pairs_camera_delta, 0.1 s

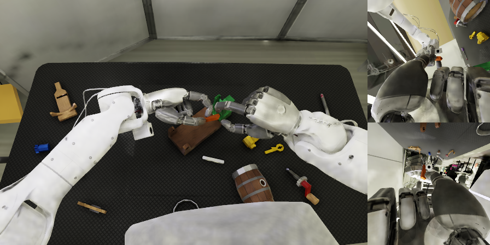R 91 -15 607, -82 0 57, 36 78 52, 25, tips -39 -81 198, -37 -111 198, -18 -77 99, 1 -78 93, 19 -85 82. L 57 -10 632, 83 56 -4, 46 -64 62, 7, tips -40 90 190, -41 105 192, -21 74 101, -1 77 95, 18 83 84. Camera 786, 0 -42 -91

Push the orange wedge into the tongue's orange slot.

R: position x=-2 y=+1 z=+2 rotation rx=-0.3 ry=+0.2 rz=+0.2 grip=+1 thumb thumb_x=+0 thumb_y=+0 thumb_z=+0 | L: position x=+0 y=+0 z=+0 grip=-7 thumb thumb_x=+0 thumb_y=-1 thumb_z=+0 index index_x=+0 index_y=+1 index_z=+0 little little_x=+0 little_y=+0 little_z=+0
